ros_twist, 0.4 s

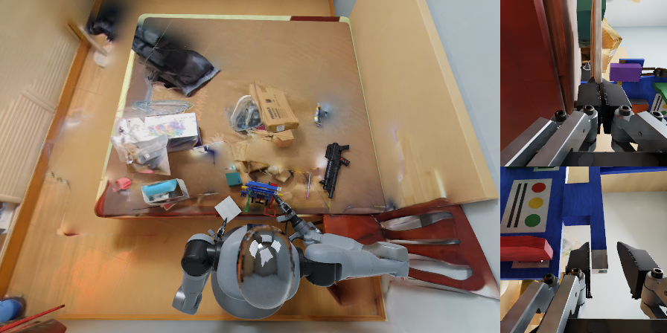R 297 -85 303, 73 68 2, -1 -1 100, 28. L 173 193 30, 96 -28 0, 0 -1 100, 5. Camera 68 44 1454, 32 2 -95, 8 -100 1

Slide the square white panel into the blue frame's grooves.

right_twist: {linear: {x: -0.005, y: -0.204, z: 0.092}, angular: {x: -0.07, y: -0.08, z: 0.11}}
right_gripper: {position: 0.028}
left_twist: {linear: {x: 0.126, y: 0.099, z: 0.200}, angular: {x: 0.49, y: -0.43, z: 0.39}}
left_gripper: {position: 0.000}
